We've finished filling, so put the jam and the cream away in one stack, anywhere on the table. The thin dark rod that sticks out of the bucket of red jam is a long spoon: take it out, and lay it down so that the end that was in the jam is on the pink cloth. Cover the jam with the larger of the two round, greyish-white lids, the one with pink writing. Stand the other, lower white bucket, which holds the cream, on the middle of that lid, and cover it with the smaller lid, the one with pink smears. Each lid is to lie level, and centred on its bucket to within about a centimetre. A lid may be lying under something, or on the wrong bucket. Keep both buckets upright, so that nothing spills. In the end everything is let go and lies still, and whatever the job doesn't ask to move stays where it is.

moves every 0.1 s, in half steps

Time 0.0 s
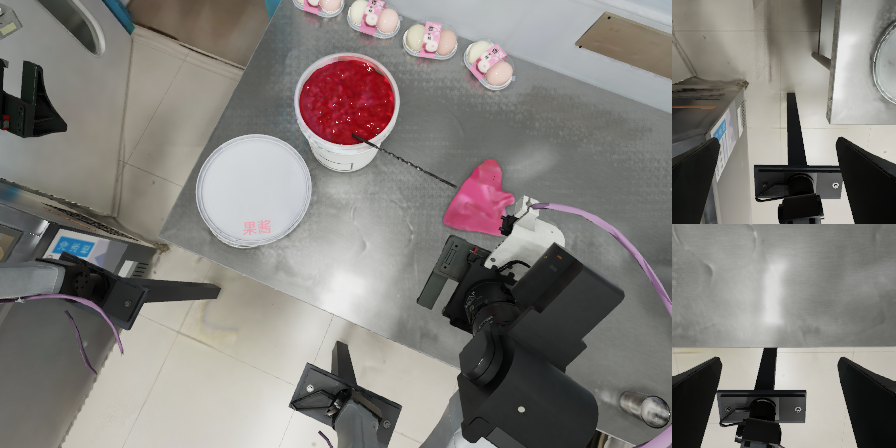C579 R545631252519588544592500461087 L380631321517588544592501462087

R490506520508514504460
R480512543516528508460
R469514554523538510469
R463508551527546512490
R464502548530552512495
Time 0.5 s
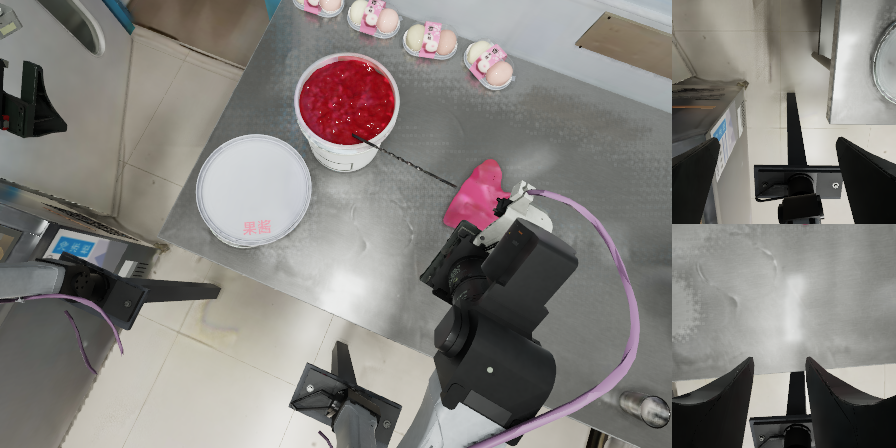C579 R542635262521584549586507450038 L380631321517588544592501462087

R467502548530554512500
R468504550528554514500
R471506550528556514500
R473506551528556514500
R475504549530556512500
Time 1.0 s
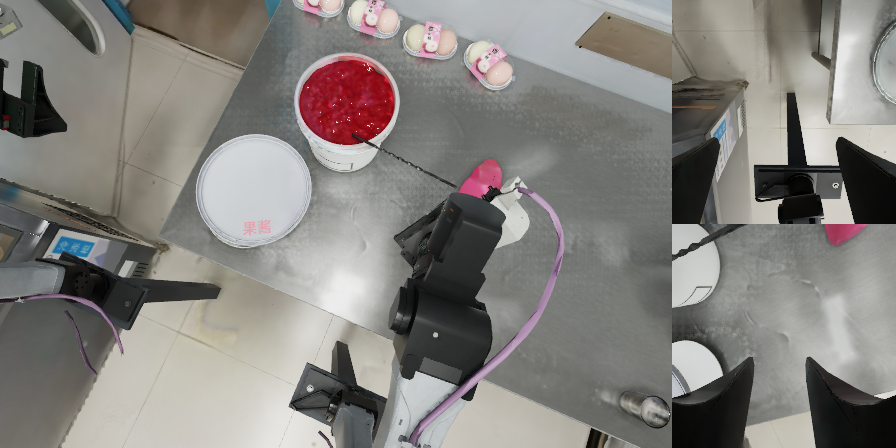C579 R534639275530578555567524430038 L380631321517588544592501462087

R477502548530556512500
R478502550530558512500
R480504553530558512500
R483510556530558512500
R484520558527558512500
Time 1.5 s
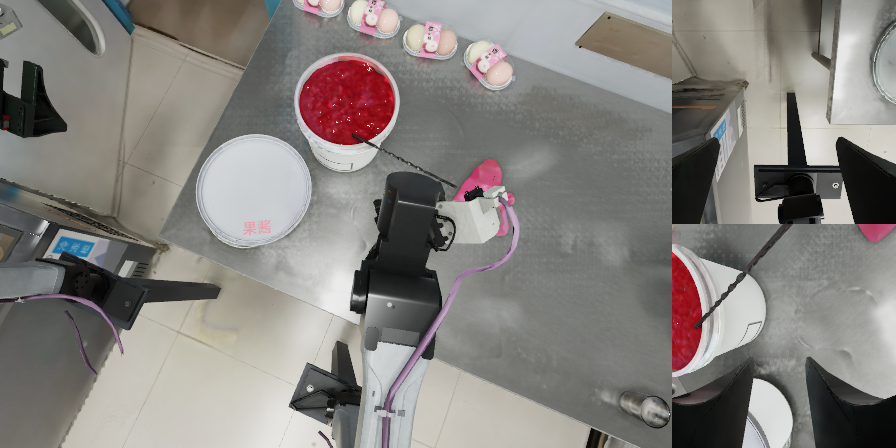C579 R527640286541570558541543420038 L380631321517588544592501462087

R484520558527558512500
R485516559529558511500
R488514560530556510500
R497500542525542506500
R498490540526540505500
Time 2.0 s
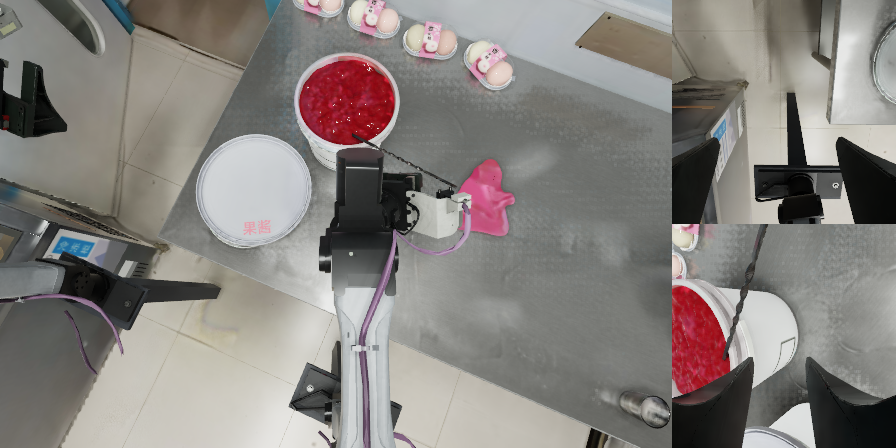C579 R522648297552567552513554417038 L380631321517588544592501462087

R496480541528538504500
R490482546528536504500
R497484532521528501500
R499482526518524501500
R498478524517522499500
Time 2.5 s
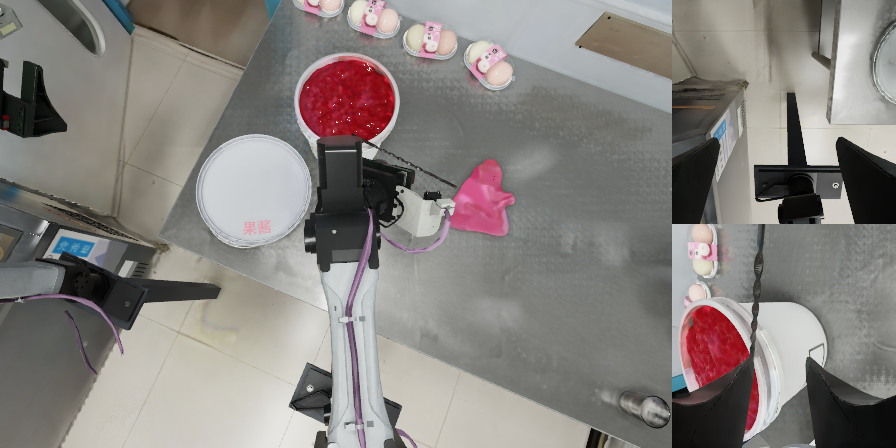C579 R520649304560564549495564423038 L380631321517588544592501462087

R494480525514518499500
R494486522514518499500
R496486521514516499500
R496484521513516497500
R496484521512516499500
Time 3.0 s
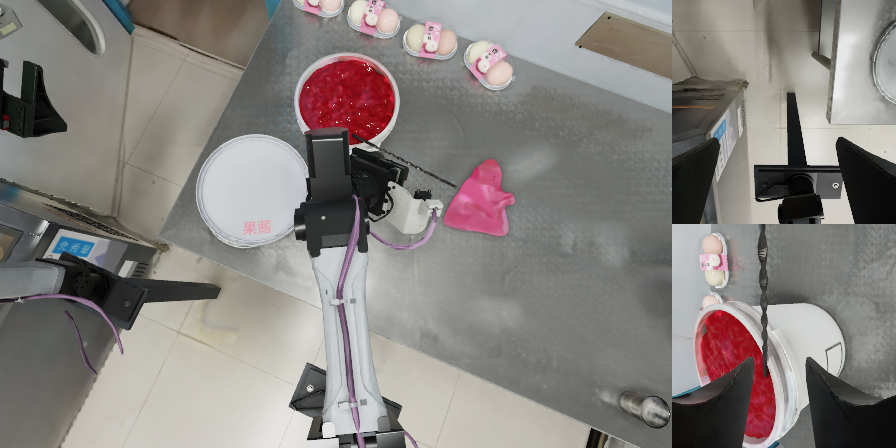C579 R518649307563562547487568428038 L380631321517588544592501462087

R498484517510512497500
R500484513509508498500
R500480507508506497500
R500482507506504495500
R499484506504502495500
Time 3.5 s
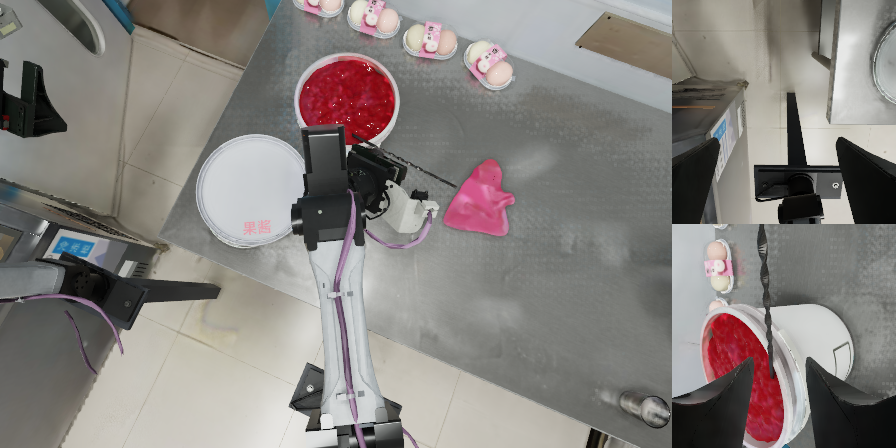C579 R518649308564562546484569430038 L380631321517588544592501462087

R499484506504502495500
R501486504
R501492502
hold
hold
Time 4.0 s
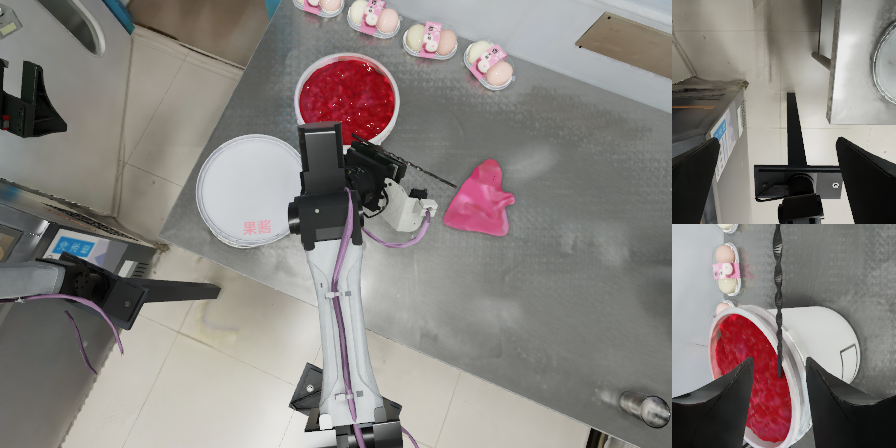C579 R518647309566559547485571431038 L380631321517588544592501462087

hold
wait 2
R511514511
R521522521500498500500
R529530525
R528536514493496500500
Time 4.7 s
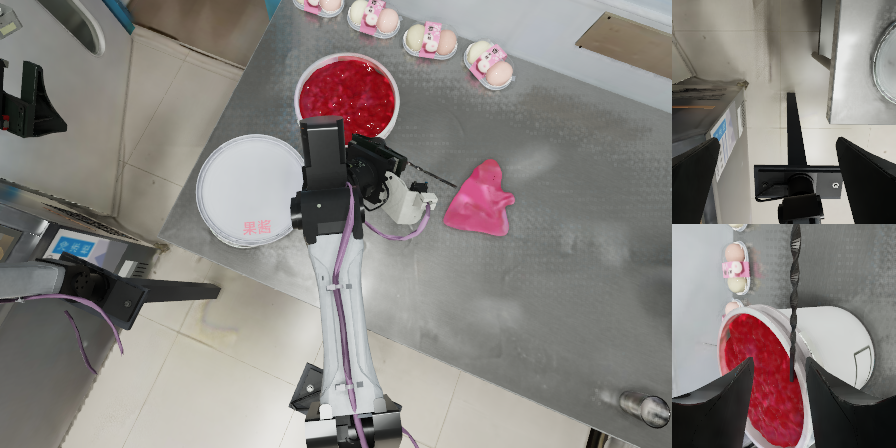C579 R520648313566557549485574434038 L380631321517588544592501462087

R529540508490496500500
R524540505491494502500
R522540503491496502500
R521540501491496502500
R521538504491496502500
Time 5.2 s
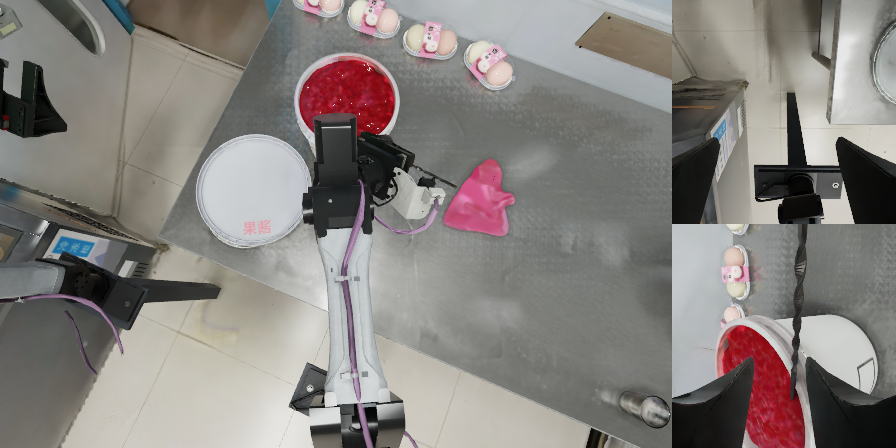C579 R523650315566557549486574434038 L380631321517588544592501462087

R520538503491496502500
R521538501491498502500
R517534499492498503500
R513530497492498503500
R512526496492498503500
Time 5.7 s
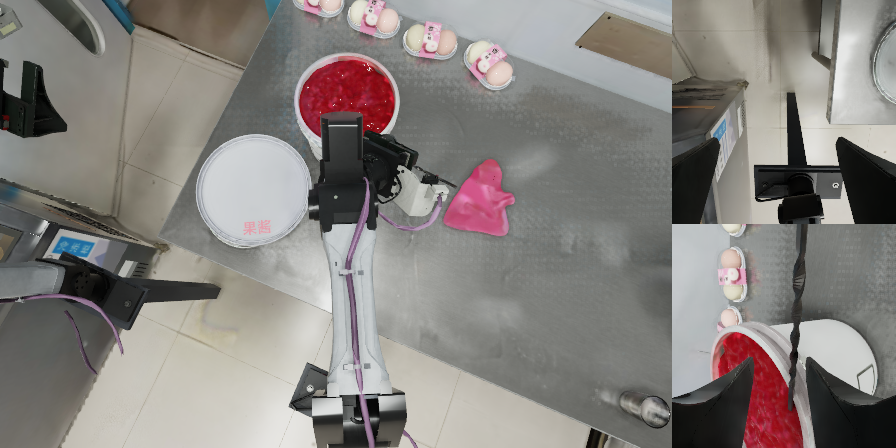C579 R524652316566557549486573433038 L380631321517588544592501462087

R509524496494498502500
R511524494494498502500
R511522494494498502500
R509518496494498502500
R503510498
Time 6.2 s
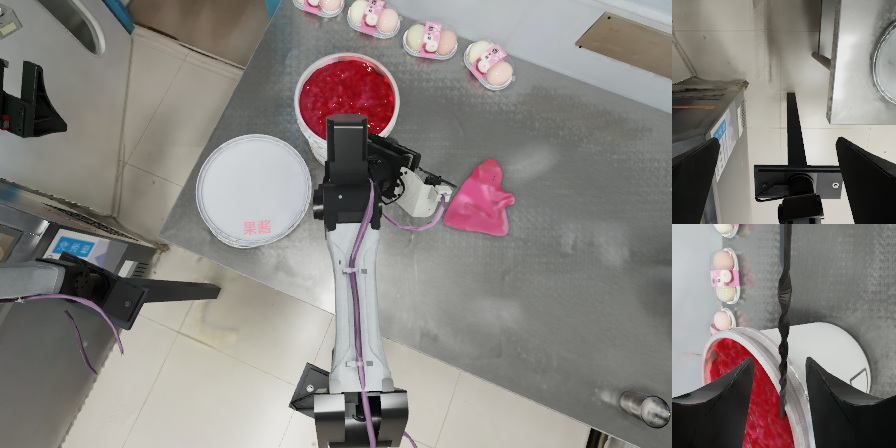C579 R526654316565559548486571431038 L380631321517588544592501462087

R500506500
R500504500
hold
hold
R502502499500500500462
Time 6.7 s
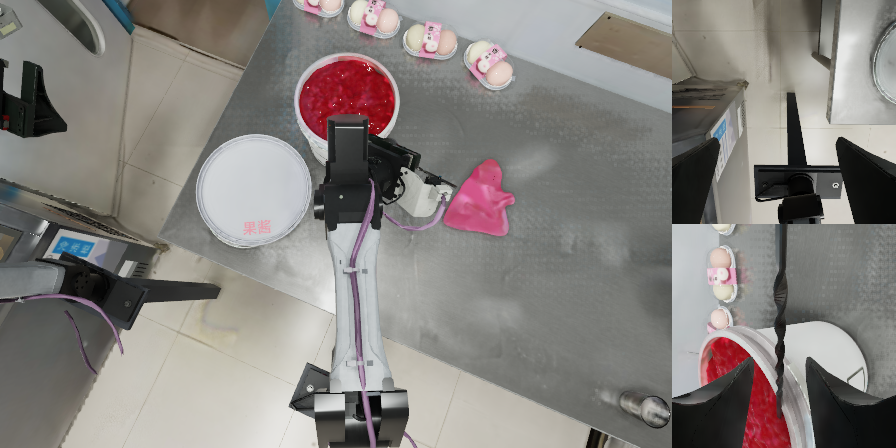C579 R525655316565560548486571430028 L380631321517588544592501462087

R500502500500500500462
R500500500500500500484
R499502496
R499502496
R499502496
R499502496
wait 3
R510488490500498497498
R522476483
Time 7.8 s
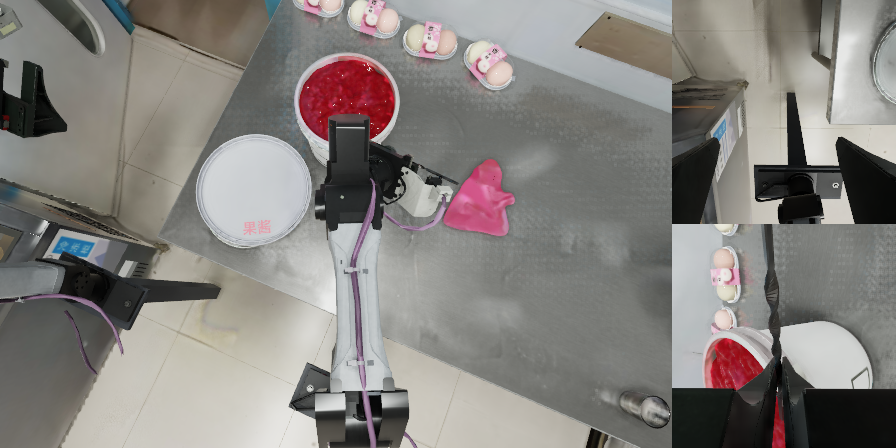C579 R526655316564559548485571432003 L380631321517588544592501462087

R545452463504496495498
R563428451507496492498
R578410440510496490498
R579402442513496490498
R567418443518498497498
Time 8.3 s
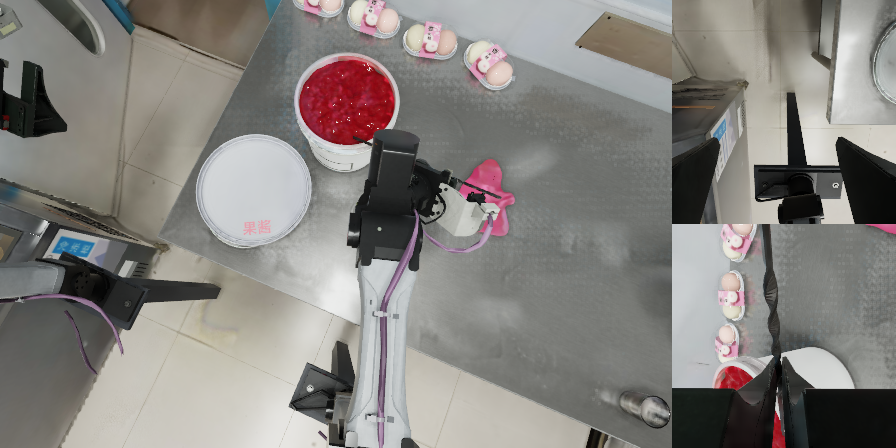C579 R540646306566557549490571430003 L380631321517588544592501462087

R559432445520500503498
R548444451522500509498
R547464449521504514498
R545480448523508520498
R546490445523510523498
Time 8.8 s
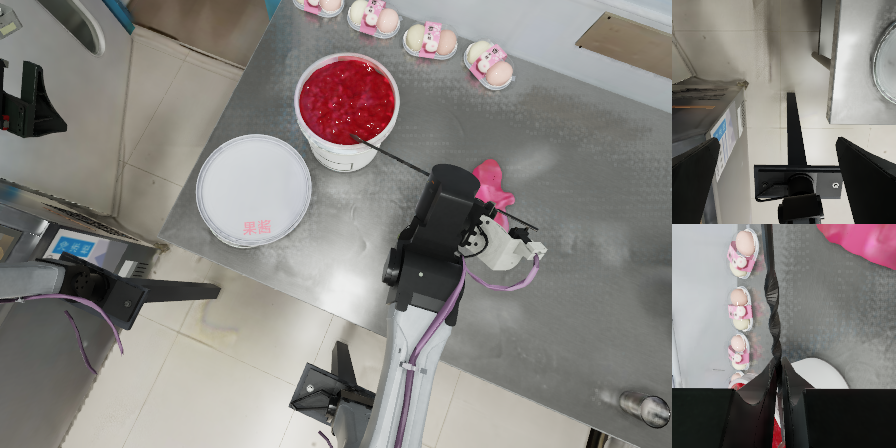C579 R550644296562559552482575436003 L380631321517588544592501462087

R539484452518510514498
R552480440516514511498
R559494435513516510498
R558512438513516517498
R533502464517510515498
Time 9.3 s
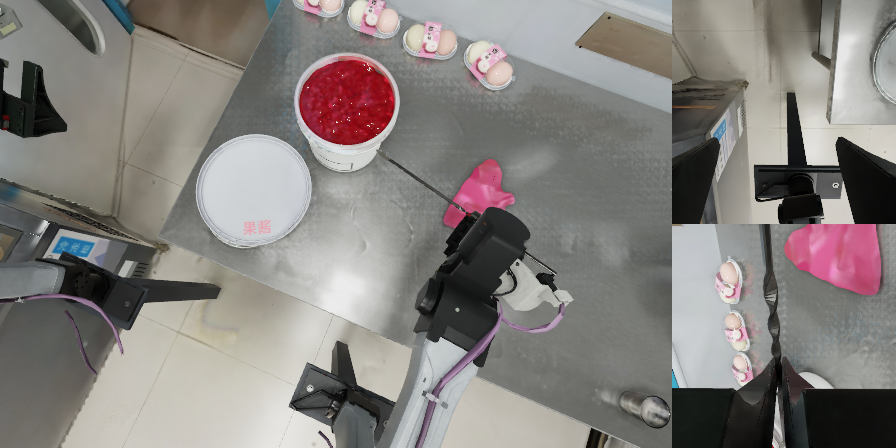C579 R562650282560565546467573439003 L380631321517588544592501462087

R530490480521506514498
R539486482521504514498
R553496474521506517498
R536492488520504513498
R533506497514500512498
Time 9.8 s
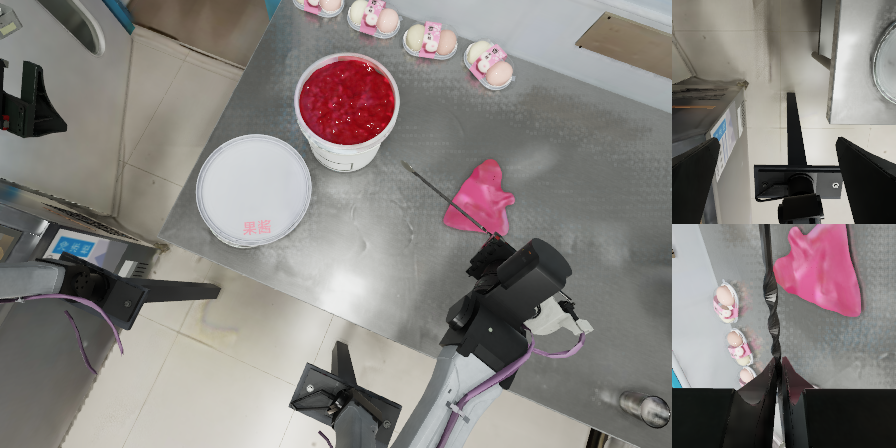C579 R571653275557569545458571444003 L380631321517588544592501462087

R542518503510498513498
R562530498505498514498
R545512503507498510498
R547500512509498506498
R556492517511498504498
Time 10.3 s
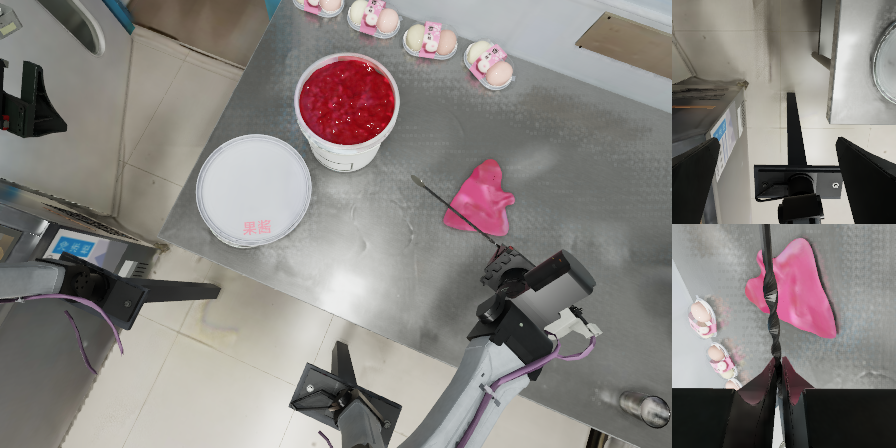C579 R580665271549577541451563440003 L380631321517588544592501462087

R574504514509500506498
R557496515510500503498
R555494516510498503498
R563492517511498501498
R577506512509500506498
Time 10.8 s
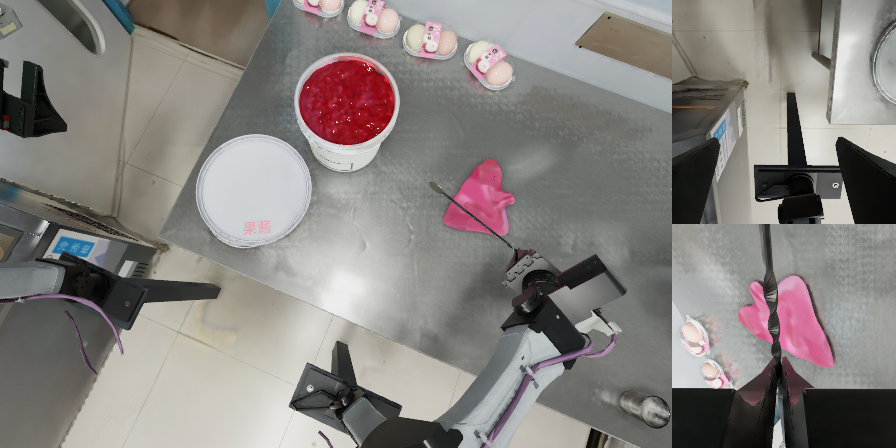C579 R592673270544581538448558437003 L380631321517588544592501462087

R556502510508502504498
R555502513506500505498
R564500514508500504498
R581508511508502504498
R559504508508502504498
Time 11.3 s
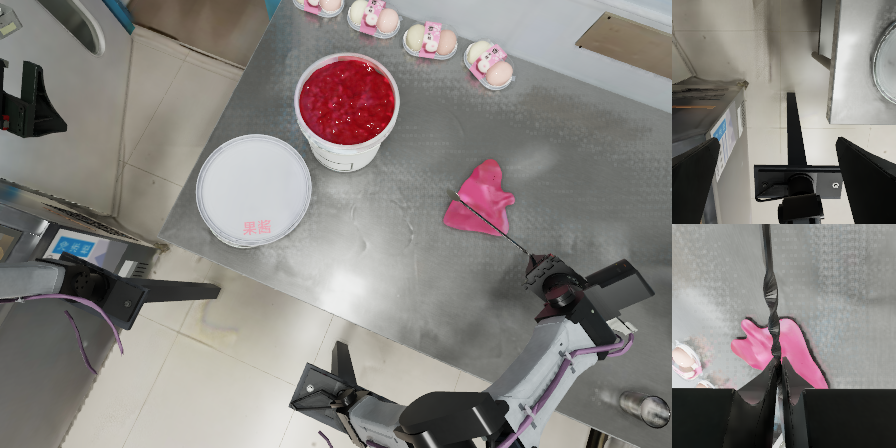C579 R602680268539585535445552435003 L380631321517588544592501462087

R559506511506502505498
R565504513505502504498
R581514511505502504498
R562506508507504502498
R562508508507504502498
